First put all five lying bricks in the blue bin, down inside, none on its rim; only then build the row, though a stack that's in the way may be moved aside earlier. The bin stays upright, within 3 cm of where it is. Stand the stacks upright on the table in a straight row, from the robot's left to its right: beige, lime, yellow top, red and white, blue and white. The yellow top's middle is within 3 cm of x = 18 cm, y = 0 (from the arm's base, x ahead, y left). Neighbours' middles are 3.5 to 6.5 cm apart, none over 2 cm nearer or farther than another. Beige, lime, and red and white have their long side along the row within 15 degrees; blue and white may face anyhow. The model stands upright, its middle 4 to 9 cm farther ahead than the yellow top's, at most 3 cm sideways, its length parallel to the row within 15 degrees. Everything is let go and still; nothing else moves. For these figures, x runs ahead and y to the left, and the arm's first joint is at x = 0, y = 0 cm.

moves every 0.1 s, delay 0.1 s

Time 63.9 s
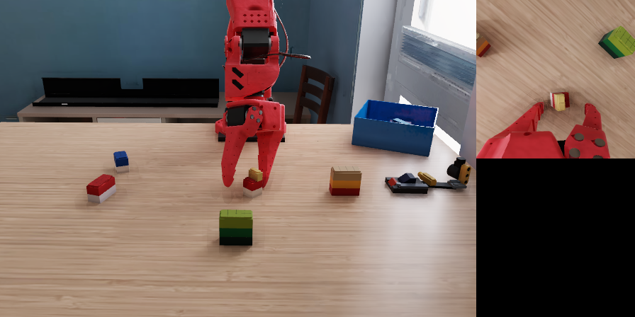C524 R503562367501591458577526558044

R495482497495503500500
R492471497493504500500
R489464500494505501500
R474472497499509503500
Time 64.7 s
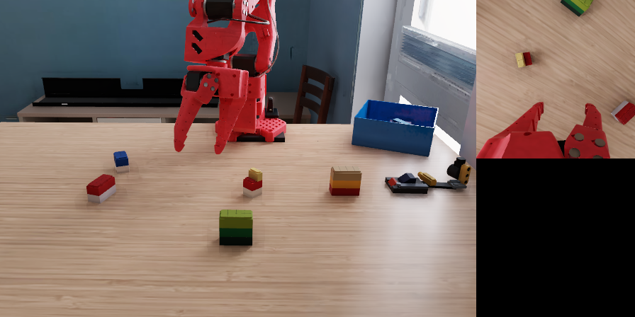C524 R487553372492597478585518549044

R442496517512513496500
R450496518508512495500
R458496519505510496500
R474497511501506499500
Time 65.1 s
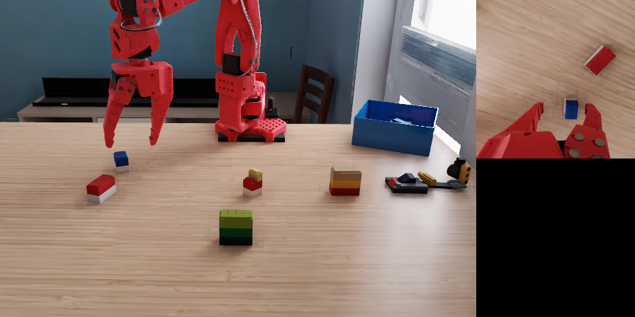C524 R467554380500600499593500537044

R486500503498503502500
R491497499497501504500
R493495499497501504500
R492493498496501505500
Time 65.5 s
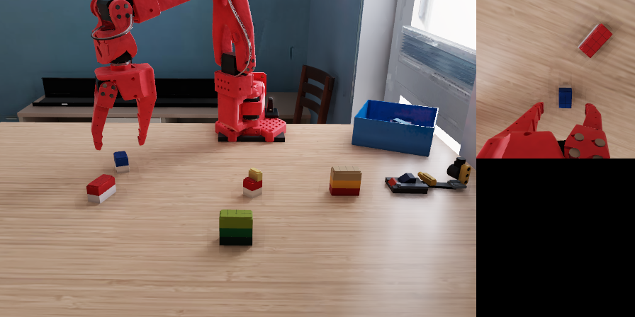C524 R465556383505600503594494534044

R492493498496501505500
R492493498496501505500
R492493498496501505500
R494495499497500504500
R496496499498500502500
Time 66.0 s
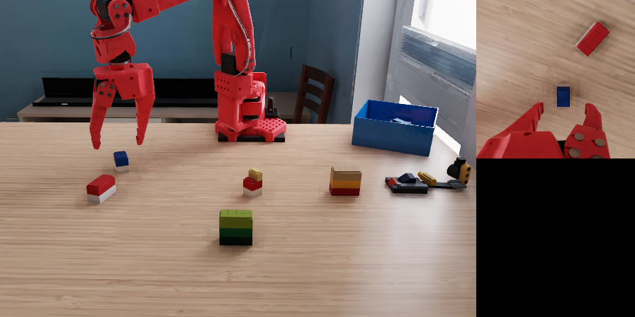C524 R464555383504600502594496533044

R497497499
hold
hold
hold
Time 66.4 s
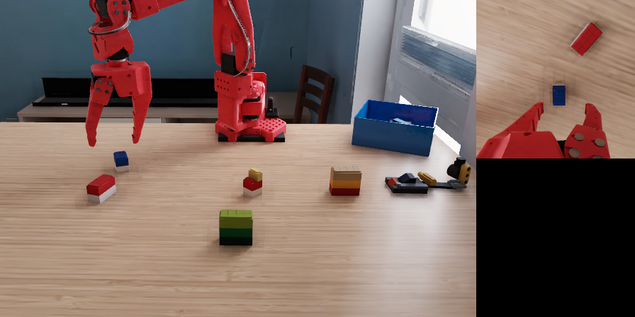C524 R463555383502600501594498533044

R499505500500500500495
R498510499500499501495
R499516500500500500491
R502520501501500498491
R503518502502500498491
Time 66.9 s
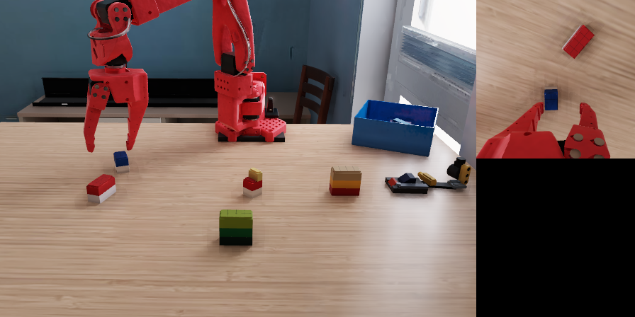C524 R461557381497600498594503533037

R502512502501500498491
R499506500501500498491
R497504500501501498491
R498503500501501499491
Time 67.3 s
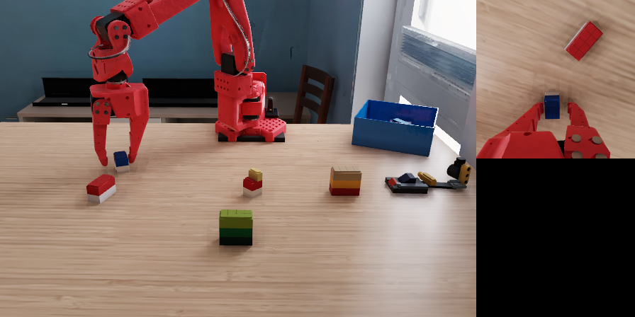C524 R461561382499600499594502533025

R501503501501500498491
R501498501501500499491
R500494500500500499492
R500486500500500500492
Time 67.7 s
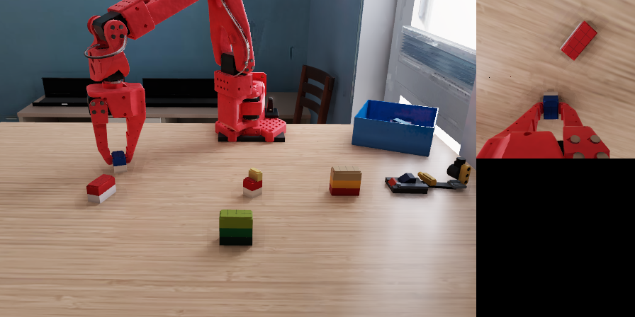C524 R460561381499600499595501533016

R501481500500500500495
R500482500500500500495
R500486500500500500505
R500493500
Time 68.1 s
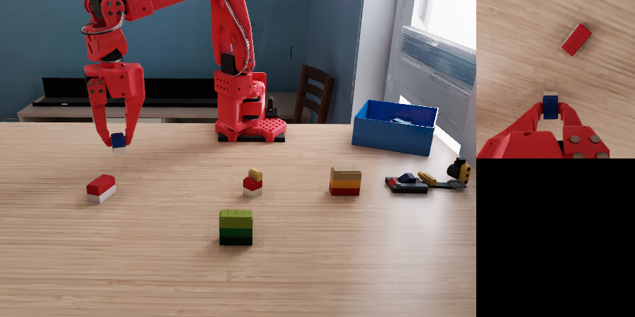C524 R460554382500600499595501533016

R500498500
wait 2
R505501496
R509502493
R521504482
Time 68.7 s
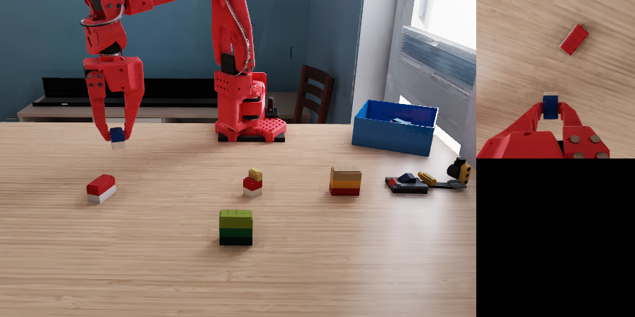C524 R461553381499600499595501532016

R534507472
R536510470501497499500
R534512472
R522516483
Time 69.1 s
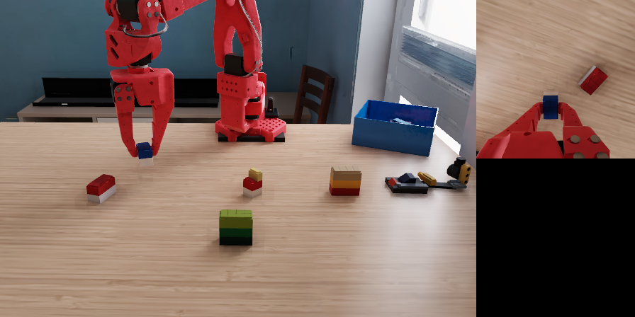C524 R472555371499600498595502531016

R512519493503499498500
R506516499503500498500
R505512500
R504507501
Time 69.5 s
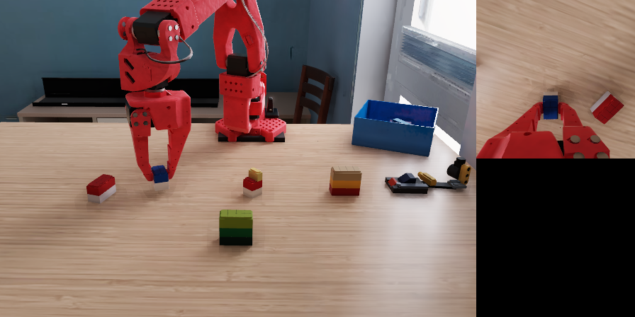C524 R476560367499600498595501532016

R504505502
R503504501
R503504501
R503503500
